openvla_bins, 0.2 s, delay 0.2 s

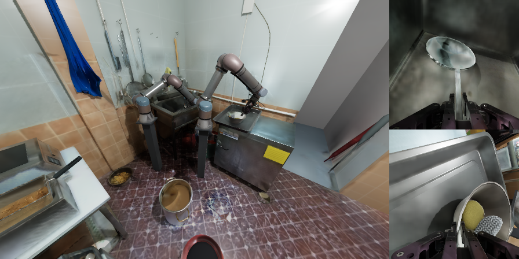R 520 -157 1269, -53 81 25, -75 -31 -59, 10. L -191 -196 1754, -57 81 11, -74 -57 35, 17. Camera 600, 1 -84 -54

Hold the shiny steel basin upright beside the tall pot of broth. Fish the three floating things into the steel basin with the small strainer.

128 128 128 128 128 128 0 128 128 128 128 128 128 1
